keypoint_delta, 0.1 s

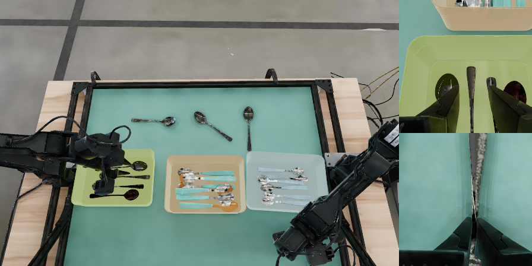R 302 989 74, 20 94 -26, -97 15 -20, 4. L -250 918 298, 59 80 1, 1 0 -100, 26. Camera 1016, -2 91 42, 100 2 0

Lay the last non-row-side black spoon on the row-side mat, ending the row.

R500486499495500499504499501 L500500500500500496501500505
